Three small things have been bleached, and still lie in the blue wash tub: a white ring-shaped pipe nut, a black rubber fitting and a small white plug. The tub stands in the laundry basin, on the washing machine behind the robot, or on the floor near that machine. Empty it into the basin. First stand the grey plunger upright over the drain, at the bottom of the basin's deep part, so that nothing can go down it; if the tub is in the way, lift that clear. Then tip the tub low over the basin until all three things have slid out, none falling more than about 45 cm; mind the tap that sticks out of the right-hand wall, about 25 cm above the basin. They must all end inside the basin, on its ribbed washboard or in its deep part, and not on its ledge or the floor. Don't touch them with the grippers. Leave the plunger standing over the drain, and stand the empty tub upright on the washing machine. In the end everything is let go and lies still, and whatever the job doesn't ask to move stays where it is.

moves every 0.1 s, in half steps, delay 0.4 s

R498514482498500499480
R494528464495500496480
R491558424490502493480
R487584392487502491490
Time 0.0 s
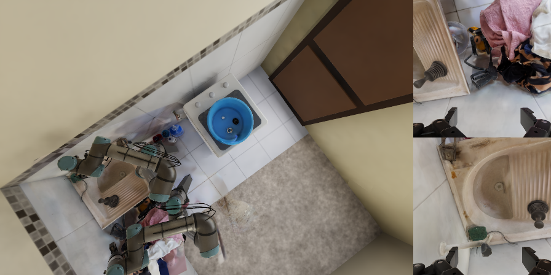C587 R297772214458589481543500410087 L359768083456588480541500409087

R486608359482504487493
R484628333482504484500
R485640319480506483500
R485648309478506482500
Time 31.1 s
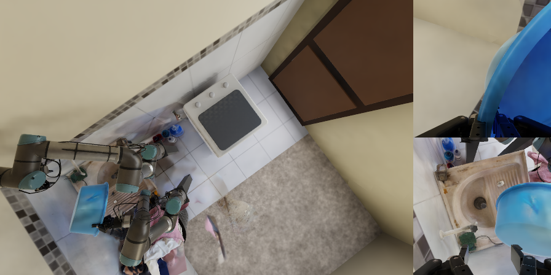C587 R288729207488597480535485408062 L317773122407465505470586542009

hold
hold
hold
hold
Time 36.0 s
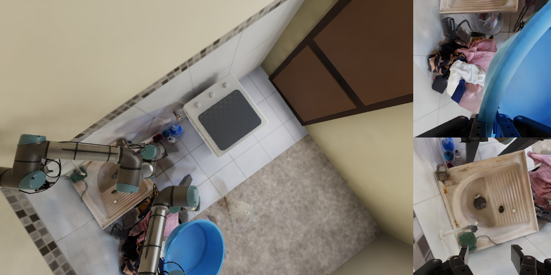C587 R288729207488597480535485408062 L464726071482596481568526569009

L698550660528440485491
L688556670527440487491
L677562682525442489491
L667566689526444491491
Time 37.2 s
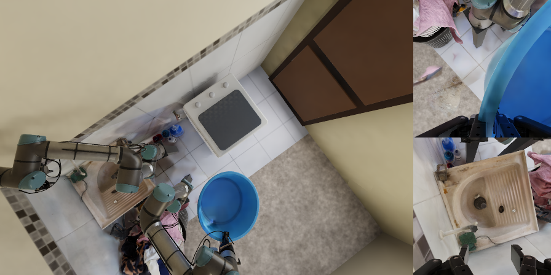C587 R288729207488597480535485408062 L533744127503600509505491599009

L596590727514458498491
L592592729512460497491
L586594730512460497491
L581596730511462495491
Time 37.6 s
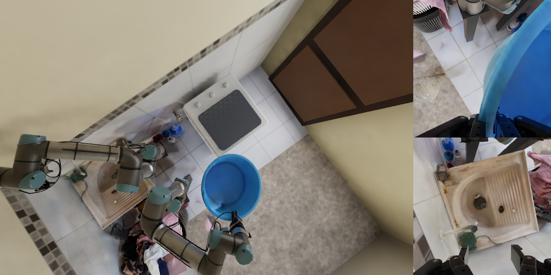C587 R288729207488597480535485408062 L547754153502599516486485598009

L576598730511464495491
L572602732509464494491
L568604731509466494491
L566606730509466491491
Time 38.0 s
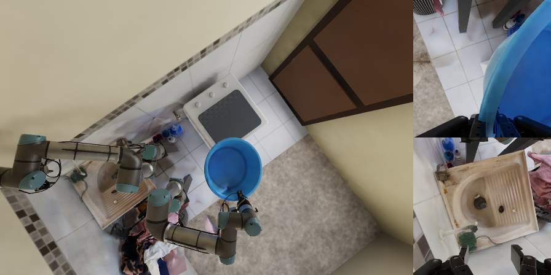C587 R288729207488597480535485408062 L557763176501598520471481594009

L563608730509468491491
L562612729509470491491
L558616727510472490491
L555620725508472489491
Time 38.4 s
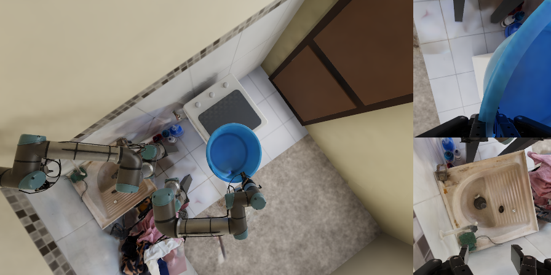C587 R288729207488597480535485408062 L567776207499597525456478587009

L552628722508474489491
L549632720508476486491
L544636706507478487491
L539638696507482487491
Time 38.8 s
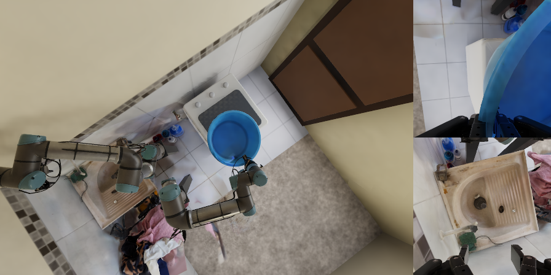C587 R288729207488597480535485408062 L575790234500596528444477580009

L529624661505486489491
L523608632504488491491
L515576589504492495491
L509548556502496497491
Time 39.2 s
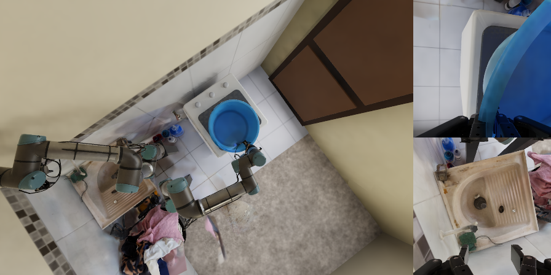C587 R288729207488597480535485408062 L580805260502595531435478573009

L505528531
L501514516
L501508508
L502504504
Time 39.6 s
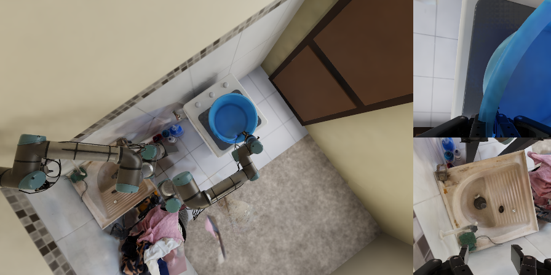C587 R288729207488597480535485408062 L583817274504595532431479570009

hold
hold
hold
hold
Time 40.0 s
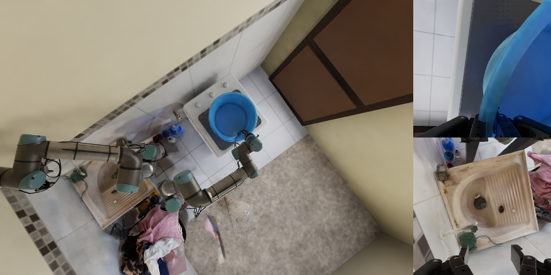C587 R288729207488597480535485408062 L583818276504594533431479570009

hold
L500510497
L500522497
L501544496500502500491
L501566496499504502491
L501576496
L502578494499506502491
L502568494
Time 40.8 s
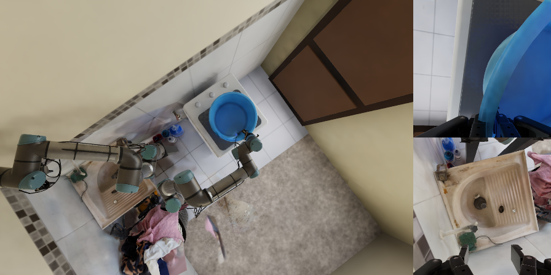C587 R288729207488597480535485408062 L583820276505594533431479570009

L501554496
L501538496
L501524496
L501514496
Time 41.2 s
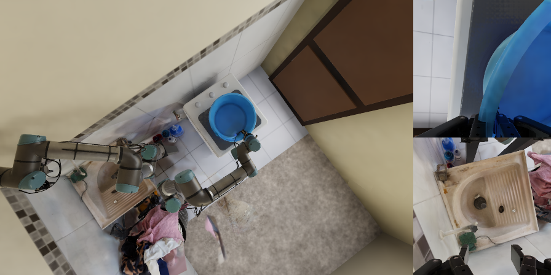C587 R288729207488597480535485408062 L584828276505594533433479571009

L500508497
L500506497
L500504497
hold
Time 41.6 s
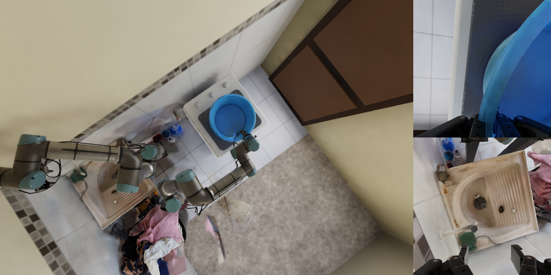C587 R288729207488597480535485408062 L584832276505594533433479571009

hold
hold
hold
hold
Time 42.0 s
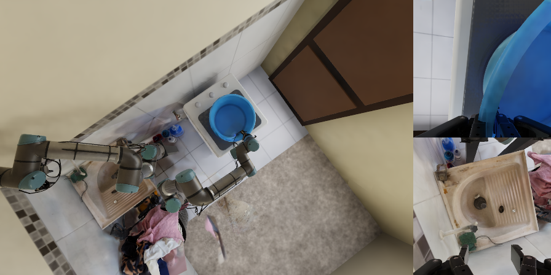C587 R288729207488597480535485408062 L584833276505594533433479571009

L500500500500500500540
L500500500500500500540
L500500500500500500540
L500500500500500500540
L500498500500500500529
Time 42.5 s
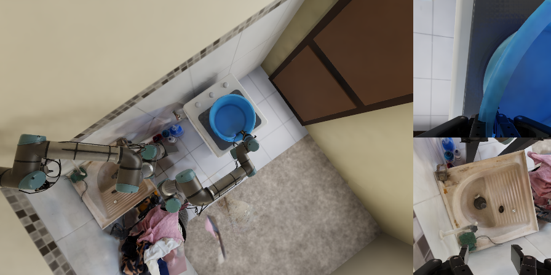C587 R288729207488597480535485408062 L584833276505594532433479572009

L500498500500500500515
hold
hold
hold
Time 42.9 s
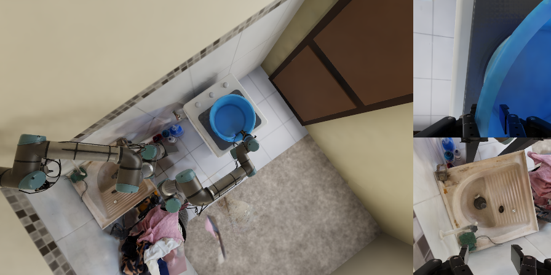C587 R288729207488597480535485408062 L584833275505595532433479572048

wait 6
L500486500
L500472500
L502436501
L502406501
L502376501
L500356500
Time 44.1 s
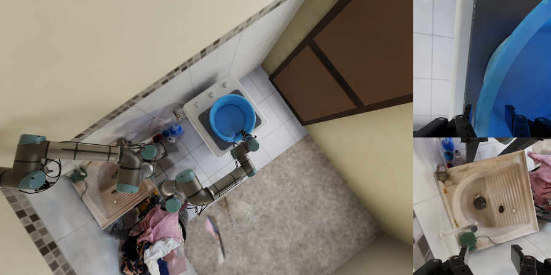C587 R288729207488597480535485408062 L584832275505595532434479572050

L498364499
L497376498
L497412498
L498444499
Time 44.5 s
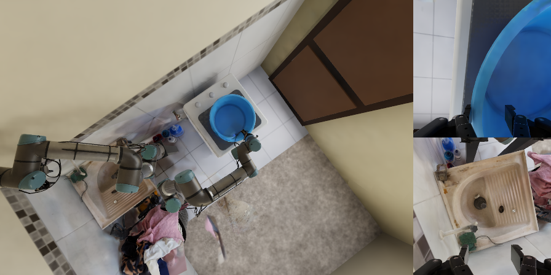C587 R288729207488597480535485408062 L584821276505595532434479572050

L498468499
L500484500
L500492500
L500496500
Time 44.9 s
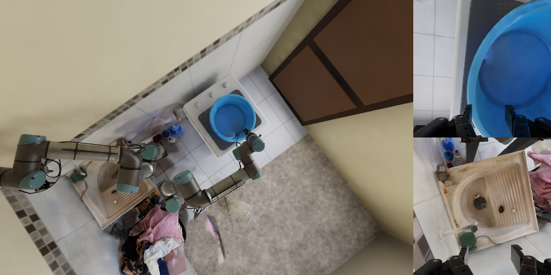C587 R288729207488597480535485408062 L584808276505595532433479572050

hold
hold
hold
hold
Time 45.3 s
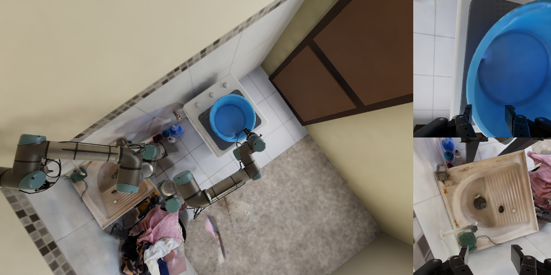C587 R288729207488597480535485408062 L584806276505595532433479572050

hold
hold
hold
hold
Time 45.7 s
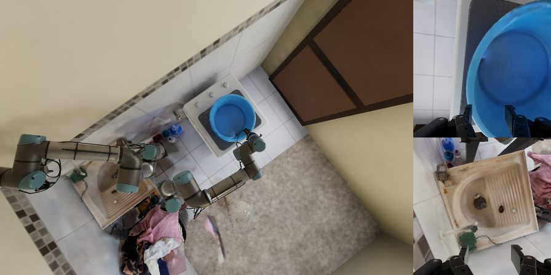C587 R288729207488597480535485408062 L584805276505595532433479572050

hold
hold
hold
hold
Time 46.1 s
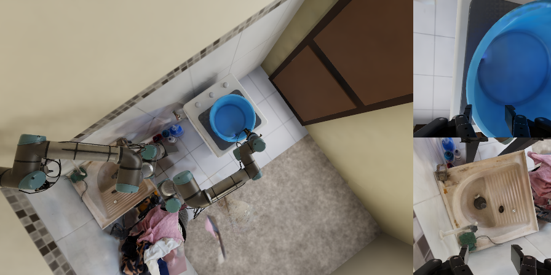C587 R288729207488597480535485408062 L584805276505595532433479572050

hold
hold
hold
hold
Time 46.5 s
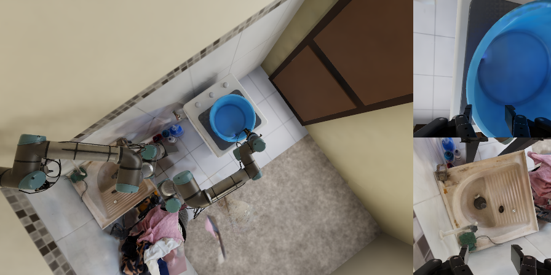C587 R288729207488597480535485408062 L584805276505594532433479572050

done
